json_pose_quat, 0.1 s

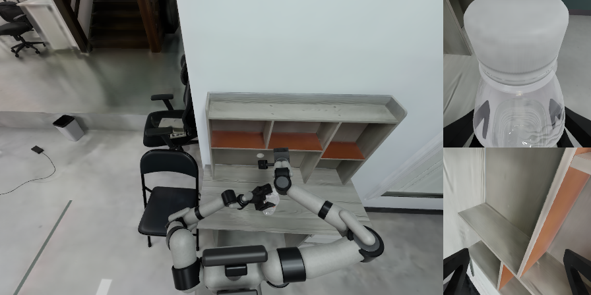R 441 -302 366, 68 -36 -64, 70 6 71, 89. L 302 -239 222, 4 -91 -42, -100 -4 -1, 58. Camera -122 39 1135, 66 -4 -75, -8 -100 -1
{"right": {"position": [0.441, -0.302, 0.366], "rotation": [0.400, 0.669, 0.610, 0.142], "gripper": 0.089}, "left": {"position": [0.302, -0.239, 0.222], "rotation": [0.370, 0.607, -0.585, 0.391], "gripper": 0.058}}

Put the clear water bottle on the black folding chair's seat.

{"right": {"rotation": [0.399, 0.670, 0.610, 0.142]}, "left": {"position": [0.308, -0.219, 0.229], "rotation": [0.357, 0.627, -0.565, 0.399], "gripper": 0.052}}
